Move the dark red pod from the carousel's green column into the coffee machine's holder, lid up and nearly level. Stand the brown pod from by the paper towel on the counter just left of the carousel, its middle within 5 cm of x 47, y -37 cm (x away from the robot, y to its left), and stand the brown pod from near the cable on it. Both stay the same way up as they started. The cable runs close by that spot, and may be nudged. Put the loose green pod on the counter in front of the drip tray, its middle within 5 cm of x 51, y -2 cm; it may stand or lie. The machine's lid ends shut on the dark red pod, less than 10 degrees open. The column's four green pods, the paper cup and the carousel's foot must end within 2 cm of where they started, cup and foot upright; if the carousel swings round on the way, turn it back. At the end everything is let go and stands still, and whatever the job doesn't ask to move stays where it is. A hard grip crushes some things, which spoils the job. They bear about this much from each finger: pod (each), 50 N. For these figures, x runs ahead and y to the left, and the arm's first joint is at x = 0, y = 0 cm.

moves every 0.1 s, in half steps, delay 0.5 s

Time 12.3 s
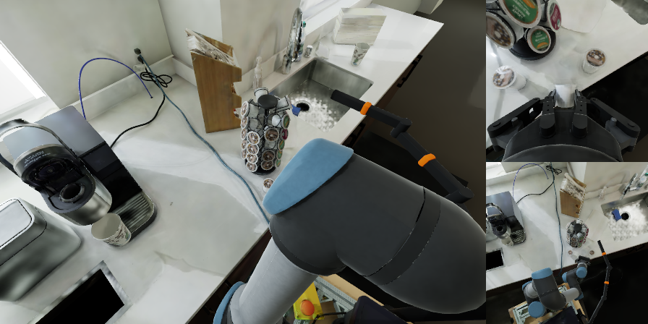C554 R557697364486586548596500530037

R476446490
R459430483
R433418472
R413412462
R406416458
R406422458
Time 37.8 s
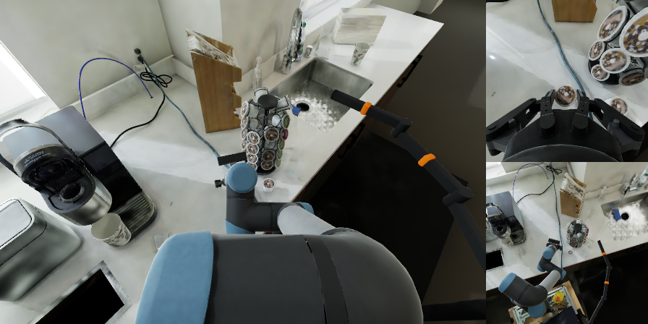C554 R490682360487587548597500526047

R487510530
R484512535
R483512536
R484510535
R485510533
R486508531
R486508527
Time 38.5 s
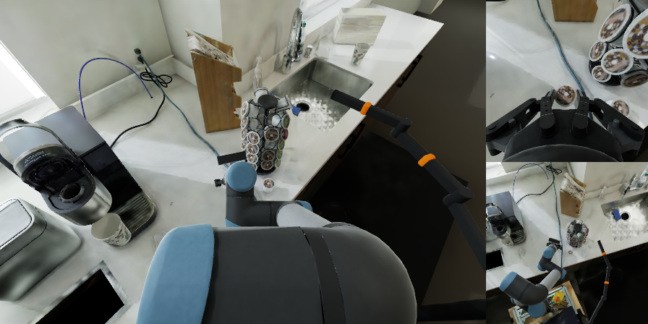C554 R490683362487587547597500526047

R488508523
R489510522
R490510517
R491508515
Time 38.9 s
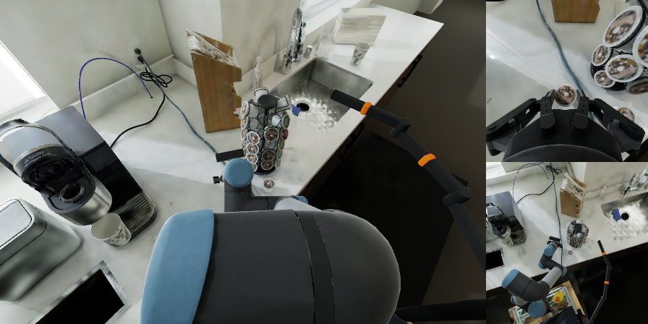C554 R488685366487587547597500525047

R491508515
R492506514
R492506514
R493504512
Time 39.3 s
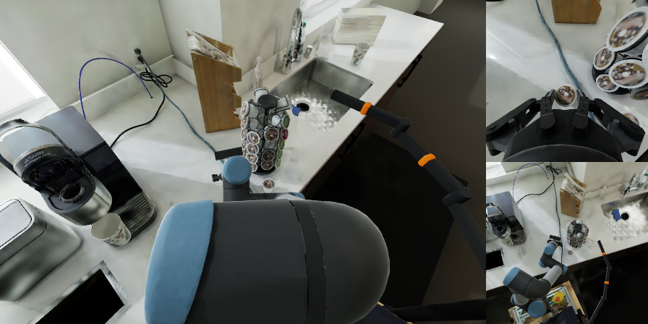C554 R487686369487587547597500525047

R494504510
R495504509
R496506507
R497506505
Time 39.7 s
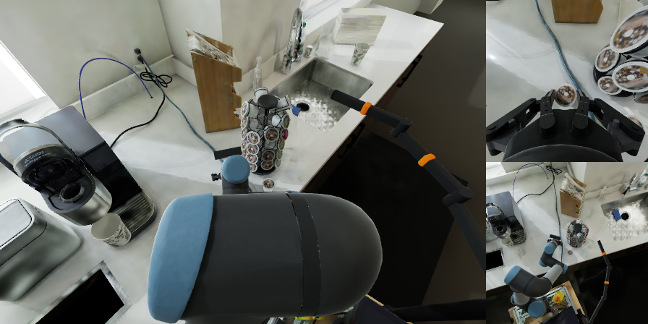C554 R486687370487587547597500525047

R497506505
R497506505
R497504505
R497504505
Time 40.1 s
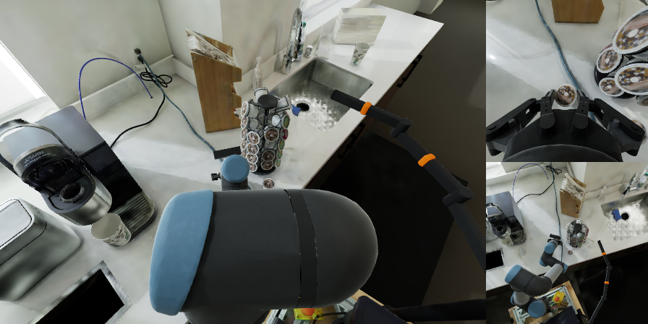C554 R485688371487587547597500525047

R498504503
R498506503
R498506503
R496504502
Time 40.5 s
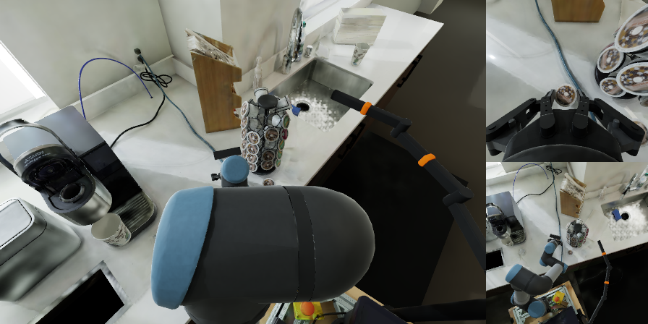C554 R485689371487587547597500525047

R496502502
R496500502
hold
hold
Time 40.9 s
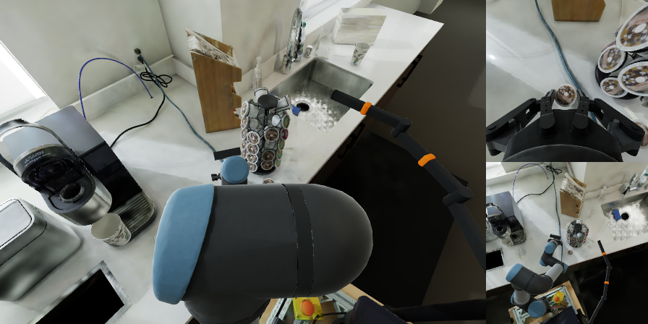C554 R485690372487587547597500525047

hold
hold
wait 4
R500500500502500501522
R500500500502500501522
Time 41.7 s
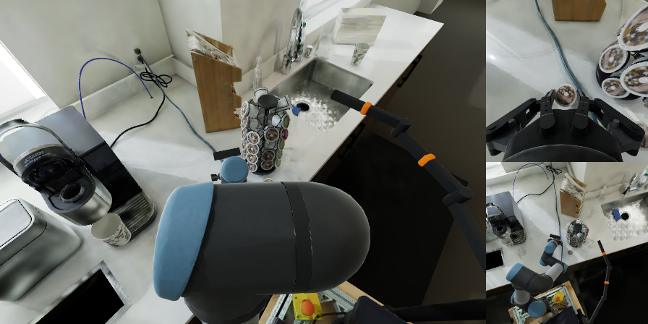C554 R485690372487587548597500526047

R500500500502500501522
R501502498500500500522
R502502497500500500518
R502504497
R502502497
hold
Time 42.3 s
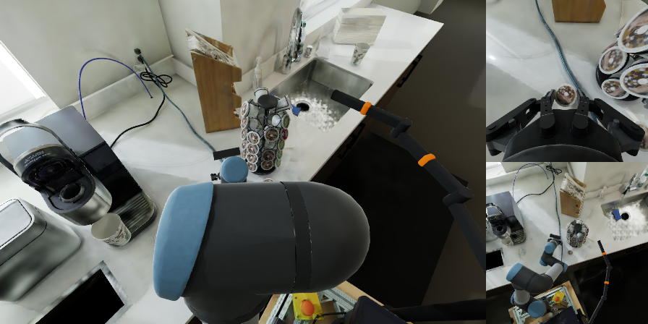C554 R485690372487587548597500526048

hold
hold
hold
hold
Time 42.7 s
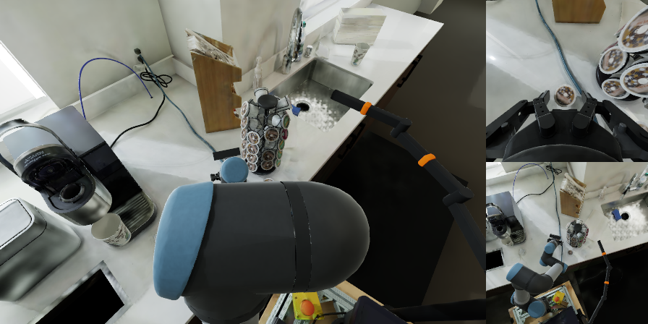C554 R485690372487586549597500526068

hold
R504484493
R506468485
R524448479
R542434476
R547438479
R549444485
R536462491
R524474495
R513484498
